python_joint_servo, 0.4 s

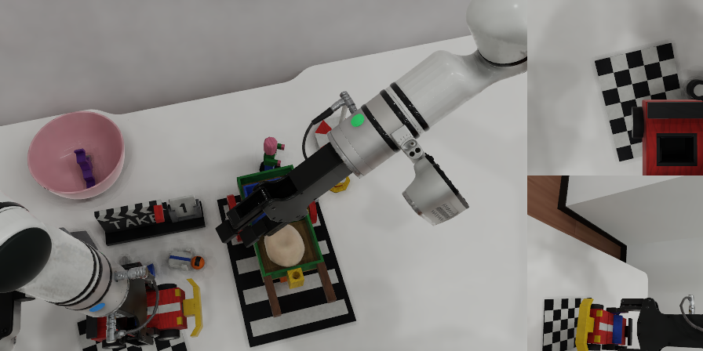R joints 63 83 -150 -54 -24 -63 -10, 327 36 260, -19 84 -51, -10 50 86, 42. L joints -37 -90 116 96 -60 -89 -133, 304 166 134, 4 -16 -99, 99 -12 6, 48. Camera 111 68 804, 45 -11 -89, -25 -97 0
right.servo_j([1.096, 1.450, -2.610, -0.942, -0.426, -1.102, -0.172])
right.gripper.move(0.042)
left.servo_j([-0.638, -1.578, 2.020, 1.679, -1.042, -1.557, -2.318])
left.gripper.move(0.048)

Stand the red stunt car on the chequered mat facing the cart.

left.servo_j([-0.654, -1.663, 2.053, 1.562, -0.925, -1.573, -2.563])
left.gripper.move(0.005)
